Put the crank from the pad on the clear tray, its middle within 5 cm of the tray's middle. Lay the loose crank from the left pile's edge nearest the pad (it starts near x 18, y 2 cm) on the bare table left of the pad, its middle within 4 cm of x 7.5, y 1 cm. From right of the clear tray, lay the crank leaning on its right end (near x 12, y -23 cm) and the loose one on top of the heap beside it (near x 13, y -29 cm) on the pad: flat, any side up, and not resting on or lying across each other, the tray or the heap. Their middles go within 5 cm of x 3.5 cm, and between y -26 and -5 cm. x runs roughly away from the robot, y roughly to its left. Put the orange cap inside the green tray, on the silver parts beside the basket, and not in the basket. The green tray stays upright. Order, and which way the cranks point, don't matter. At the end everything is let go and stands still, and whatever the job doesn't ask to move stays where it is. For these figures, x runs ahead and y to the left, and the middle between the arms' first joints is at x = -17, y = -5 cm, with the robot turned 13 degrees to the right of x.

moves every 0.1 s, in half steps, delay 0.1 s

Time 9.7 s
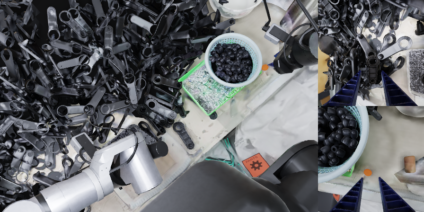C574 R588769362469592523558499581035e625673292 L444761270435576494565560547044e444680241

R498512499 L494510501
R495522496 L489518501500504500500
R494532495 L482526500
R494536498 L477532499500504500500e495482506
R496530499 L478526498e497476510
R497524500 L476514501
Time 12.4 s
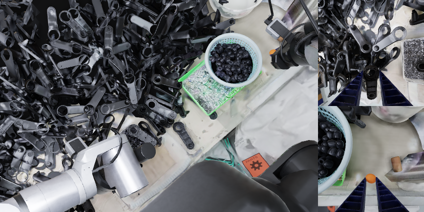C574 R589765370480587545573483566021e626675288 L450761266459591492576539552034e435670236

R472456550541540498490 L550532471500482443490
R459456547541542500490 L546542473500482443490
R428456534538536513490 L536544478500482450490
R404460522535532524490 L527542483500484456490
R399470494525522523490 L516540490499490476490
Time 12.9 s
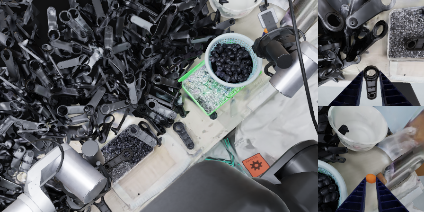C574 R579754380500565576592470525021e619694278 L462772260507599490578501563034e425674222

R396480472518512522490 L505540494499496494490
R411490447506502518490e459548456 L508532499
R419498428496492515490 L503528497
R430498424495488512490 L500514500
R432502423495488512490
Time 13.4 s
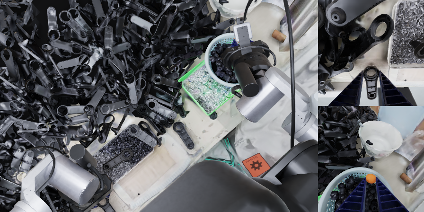C574 R557751367491560579596483523021e608708268 L462779259510599490577499564034e425679219

R432504423495488512490
R430502421495488512490
R431502420495488512490
R431502420495488512490
R438524428487488510490
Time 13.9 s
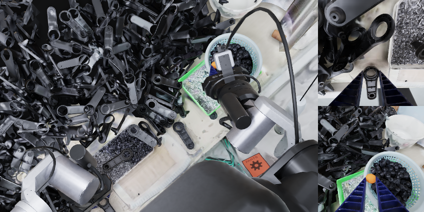C574 R540752347477561576594493533021e606710259 L462779259510599490577499564034e425679219

R444544433481490508490
R472562464474494497490e476518516
R495576488468498489490
R506558508476500488490
R508544509484500492490
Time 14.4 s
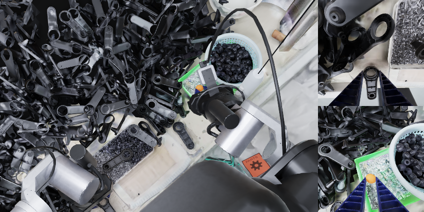C574 R533767338476578558592500538021e601713261 L462779259510599490577499564034e425679219

R505532507487500494490
R505526507491500495490
R502512504
R502504501
hold
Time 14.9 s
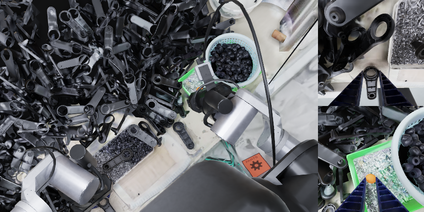C574 R534773339479582553592500538021e599714266 L462779259510599490577499564034e425679219

hold
hold
hold
hold
hold
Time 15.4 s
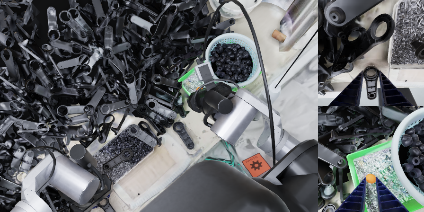C574 R534773339479582553592500538021e599714266 L462779259510599490577499564034e425679219

hold
hold
hold
hold
hold
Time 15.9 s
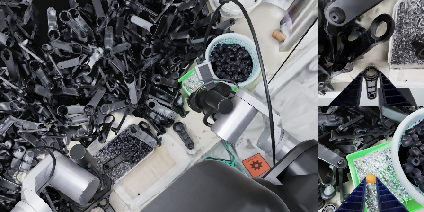C574 R534773339479582553592500538021e599714266 L462779259510599490577499564034e425679219

hold
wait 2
R500500500500500500514 L500500500500500500514
R500500500500500500510 L500500500500500500512
R500500500500500500507 L500500500500500500509
hold
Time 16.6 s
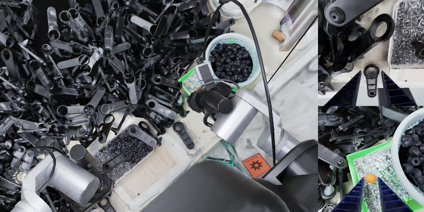C574 R534773339479582553592500538031e599714266 L462779259510599490577499564044e425679219

hold
hold
R500492500 L500492500
R498486499 L499484502
R497480500 L497466503
R496478499 L496452507
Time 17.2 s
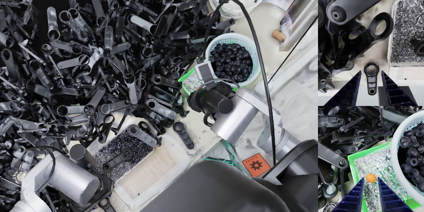C574 R534770339479582553592499538031e599714267 L462776259510599489577499564044e425678219

R497476500 L504444524507496501500
R496476499 L512442539513494500500
R496476502502502501500 L525454557521492499500
R494476501504502501500 L534468569530488499500
R494476501506504502500 L538476573533486498500e503514497
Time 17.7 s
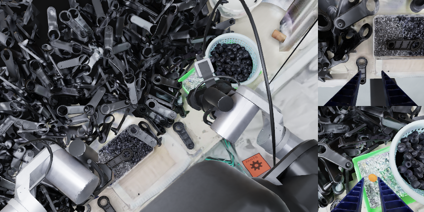C574 R533764340479581554593499538031e599714267 L466765270510599505572490568044e423673219

R491478498507506504500 L539476572531488497500e507520501
R493478499509506505500 L545478571531488497500
R491480498507506504500 L541478573530488499500
R493480499507506504500 L544482570530488499500
R488480498509504505500 L542486571531488497500
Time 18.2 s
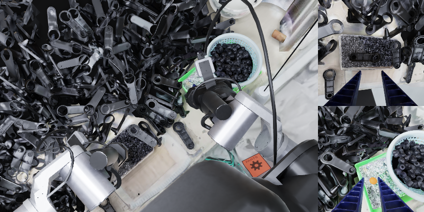C574 R532758340480576562594498533031e597715265 L475759290507594534563469571044e426678221

R490480500509504505500 L544492570529488496500
R491480498507506504500 L542494571530486499500e534556510
R492480501507506504500 L541502567528488497500e540562508
R490480500507504504500 L537508562527488496500
R490478500509504505500 L528510554523488498500
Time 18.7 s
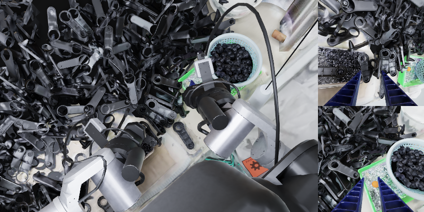C574 R530753341481570569596498529031e595716262 L485757309503580560555449566044e434689224

R488478498509506505500e501500506 L528512541517492498500
R491484498507506504500e502498510 L515512528511494499500
R492484501506502502500 L510510519507496498500
R496492499 L505506507
R498496499 L503504500
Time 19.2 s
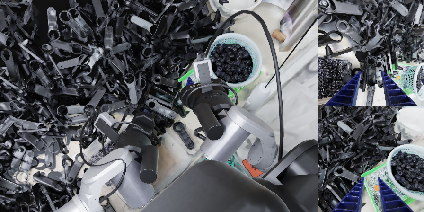C574 R528748342481565574597499525031e595716263 L490759316501574568552442563044e440695225

hold
hold
hold
hold
hold
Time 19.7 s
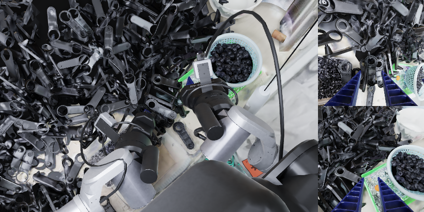C574 R528748341481565574597499525031e595716263 L490759316501574568552442563044e440696225

hold
hold
hold
hold
hold
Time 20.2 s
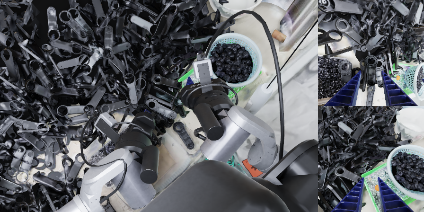C574 R528748341481565574597500525031e595716263 L490759316501574568552442563044e440696225

hold
hold
hold
hold
hold
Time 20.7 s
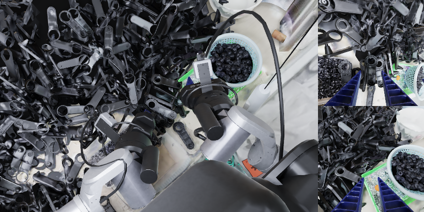C574 R528748341481565574597500525031e595716263 L490759316501574568552442563044e441696225

L499508507502498501500
L501518514502496504500
L503526518
L499530523500496503500
L495526522
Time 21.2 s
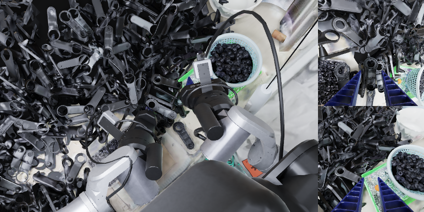C574 R528748341481565574597500525031e595716263 L490764320498573569551442563044e444698227

L499520514
L497516513
L500516513
L501508508
hold
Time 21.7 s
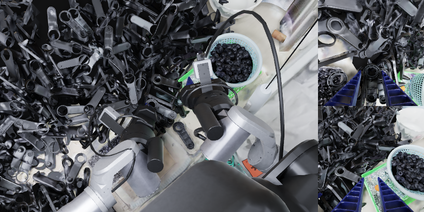C574 R528748341481565574597500525031e595716263 L490768323497573568551442564044e447699229

hold
hold
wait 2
L499500502500502500460
L499500502500500500460
L497500500500500500466
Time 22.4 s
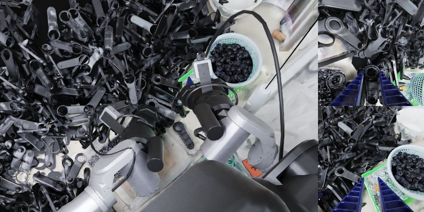C574 R528748341481565574597500525031e595716263 L490768324498573568551442564034e447699229

L498500499500500500467
L500498500500500500467
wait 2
L499488494
L497478487
L496456476
L497442466
